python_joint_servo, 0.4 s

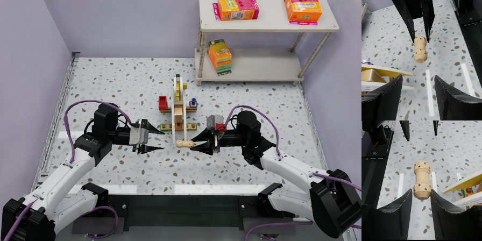R joints 33 65 26 24 -56 -13, 181 -32 177, 2 99 -14, 100 -2 2, 27. L joints -23 54 35 -11 64 43, 178 79 206, 1 -98 -21, -96 5 -27, 49. Camera -170 15 961, 49 0 -87, 0 -100 1
right.servo_j([0.573, 1.129, 0.458, 0.426, -0.981, -0.224])
right.gripper.move(0.027)
left.servo_j([-0.393, 0.936, 0.608, -0.190, 1.112, 0.759])
left.gripper.move(0.049)

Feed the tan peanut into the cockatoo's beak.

right.servo_j([0.605, 1.131, 0.495, 0.418, -0.950, -0.226])
right.gripper.move(0.000)
left.gripper.move(0.050)
